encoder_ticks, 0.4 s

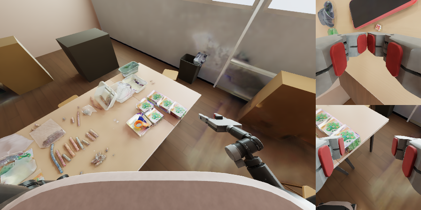R joints -108 92 -114 114 -27 -54 -155, 535 -399 325, 74 1 -67, 0 -100 -1, 105. L joints -85 -84 123 -9 6 45 -88, -98 712 41, -52 47 -71, 53 -48 -70, 12. Torso joints 360. Base. Camera 80 -1 1051, 61 0 -79, 0 -100 0
820,3089,751,3350,1740,1434,280,105,1076,1094,3449,1949,2116,2564,1048,12,360,0,0,2048

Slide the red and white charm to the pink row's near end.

822,3088,747,3362,1742,1421,278,105,1081,1105,3500,1943,2066,2560,1045,12,355,0,0,2048
